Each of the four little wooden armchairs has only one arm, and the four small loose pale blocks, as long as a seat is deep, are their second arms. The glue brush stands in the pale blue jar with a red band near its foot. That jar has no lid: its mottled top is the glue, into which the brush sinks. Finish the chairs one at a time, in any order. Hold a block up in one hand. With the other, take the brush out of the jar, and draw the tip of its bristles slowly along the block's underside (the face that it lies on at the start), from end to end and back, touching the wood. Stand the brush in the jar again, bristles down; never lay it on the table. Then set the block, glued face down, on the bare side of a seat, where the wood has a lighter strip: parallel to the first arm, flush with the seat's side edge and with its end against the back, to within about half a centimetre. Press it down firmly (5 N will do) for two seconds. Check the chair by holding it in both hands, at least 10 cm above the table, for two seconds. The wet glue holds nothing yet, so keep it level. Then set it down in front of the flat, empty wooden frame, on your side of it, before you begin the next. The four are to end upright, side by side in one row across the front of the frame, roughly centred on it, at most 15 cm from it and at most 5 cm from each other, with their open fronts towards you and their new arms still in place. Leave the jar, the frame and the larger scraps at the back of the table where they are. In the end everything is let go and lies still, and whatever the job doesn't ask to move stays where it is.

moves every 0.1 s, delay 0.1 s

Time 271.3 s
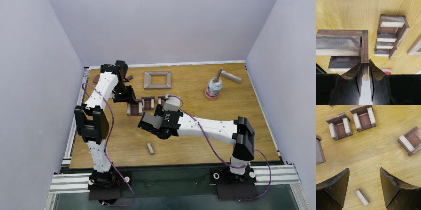C558 R504695353508558581595520477052 L463705380511599500494500600009

R546518499479518508500 L480526533498504501500
R542518498479518509500 L481527531498504501500
R539521496478517509500 L484527530499504501500
R536523494478517509500 L485529527499504500500
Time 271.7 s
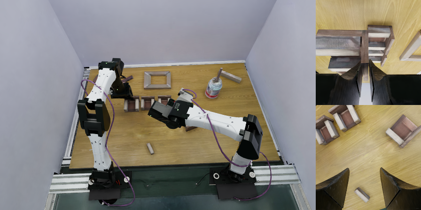C558 R513697356513570570588524460052 L458710388511599500495501600009

R535523494478517509500 L486531525499504500500
R534522493478517510500 L487532524499503500500
R533521493477516510500 L489532525
R532520492477516511500 L492532523
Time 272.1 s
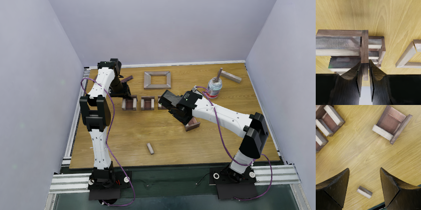C558 R523702358516584551575523438052 L453717395511599498497502600009

R531520491477516511500 L495532521
R530520490477516511500 L496531518
R529520489477516511500 L498531517
R528519489477516511500 L499530517
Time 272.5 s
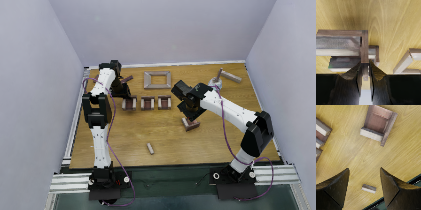C558 R532705361513594533560519423052 L452725399511599498498503600009

R527519489476516512500 L499530517
R525523488477515511500 L500529515
R521527487478513510500 L500527514
R517530485479510508500 L500524512
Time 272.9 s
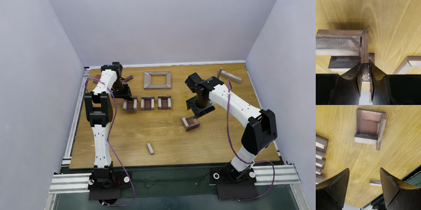C558 R540707363505598517544513411052 L452731402511599498498502600009

R510526485483506506500 L500520510
R505525486487502503500 L500517508
R502525486490500501500 L500514507
R502525487491499500500 L499514507
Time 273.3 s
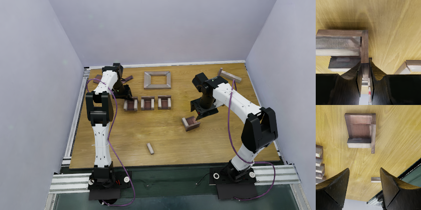C558 R543711362500600506536506407052 L452734403511599498498502600009

R502525489492500500500 L500514506
R503524490493500500500 L500515506
R503524491493500499500 L500515506
R504524491493500499500 L500515506
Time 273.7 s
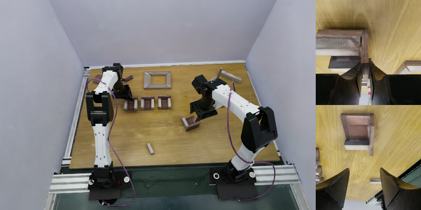C558 R543715362499600505536505407052 L452734404511599499498502600009

R504521492493500499500 L500514505
R504518491493500499500 L500513505
R504516490493500499500 L500512504
R505515490493500499500 L500512504
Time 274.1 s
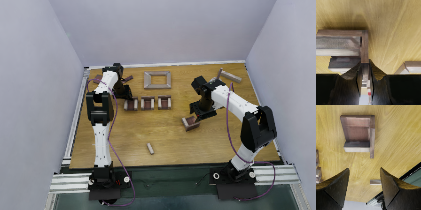C558 R542717362499600505536505407052 L452735404511599499498501600009

R505515489493500499500 L500512504
R505515489493500499500 L500512504
R505515489493500499500 L500512504
R505514489493500499500 L500512504
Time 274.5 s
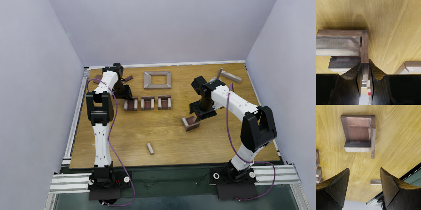C558 R542717362498600505536505407052 L452735405511599499498501600009

R506514489493500499500 L500512503
R506514489493500498500 L499508501
R506514489493500498500 L499506500
R505514489493500498500 L499506499
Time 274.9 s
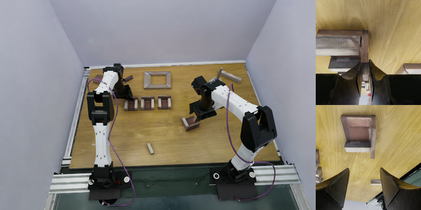C558 R542717362498600505536505407052 L452736406511599499498502600009

R505514489493500498500 L499505499
R506514489493500498500 L499506499
R506514489493500498500 L499505499
R506514489493500498500 L499506499
R505514489493500498500 L499506499
R505514489493500498500 L499505499
R505512490493500499500 L499506499
R504510491494500499500 L499505499
R504509491495500499500 L499506499
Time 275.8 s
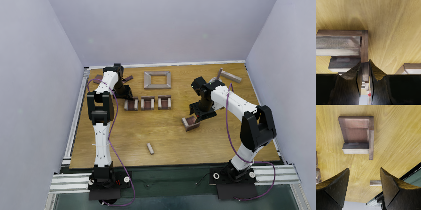C558 R542718362499600503536504407052 L452736406511599499498502600009

R504509492495500499500 L499506499
R504509492495500499500 L499505499
R504509492495500499500 L499506499
R504509492495500499500 L499506499
R504509492495500499500 L499506499
R504509492495500499500 L499503500
R504509492495500499500 L499500500
R503508493496500499500 L499500500500500500532
R501505495497499500500 L499500499500500500532
R500502497 L499500498500500500525
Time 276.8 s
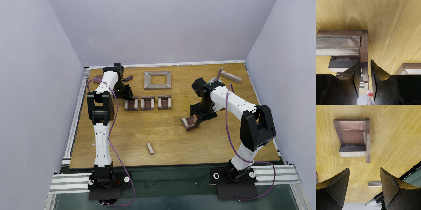C558 R543720361499600501536501407052 L452736406511599499498501600015

L499500498
L499500497
L499500497
L499500497
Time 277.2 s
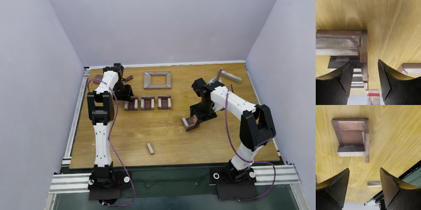C558 R543720360499600500537500407052 L452736406511599500498501600040

L499485496503500500500
L499470496508500500500
L499467496509500500500
R501502499 L502455488512503503500
R501505499 L507450483515507505500
R501506499 L508457477513509507500
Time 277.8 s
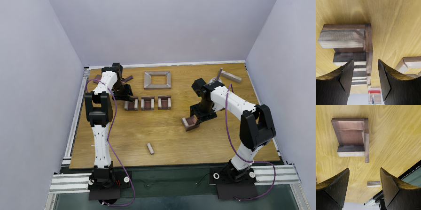C558 R543720360499600499537500407052 L452731404510599504499496600040

R501508500 L513464471512513509500
R500509503 L515472468511515511500
R500509503 L512482466509515512500
R500511504502499500500 L512484464509515513500
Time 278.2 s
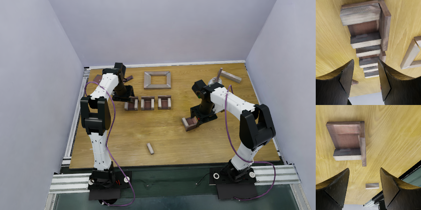C558 R544723359500600498537498407052 L457722394504599511511488599040

R499511504 L511484465510516514500
R499510505 L508486468510514513500
R499511505 L509487467510515513500
R499511505 L509489466510515513500
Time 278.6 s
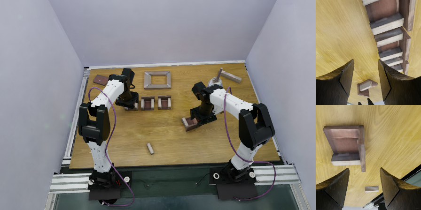C558 R544726358500600497537497407052 L463720382496599516528486595040

R499510505 L507492469509513513500
R499511505 L508492467510514513500
R499511506 L508492466510514514500
R500510505 L506493469510513513500
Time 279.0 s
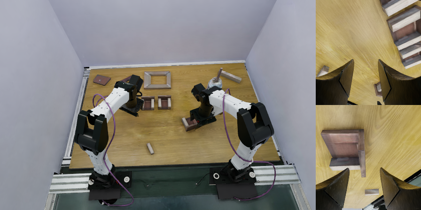C558 R544730358500600497538498407052 L468719371489597522544485588040

R499511505 L507492467510514513500
R499511505 L507492467510514513500
R499510505 L504494469509512513500
R499509505 L505494467510513513500
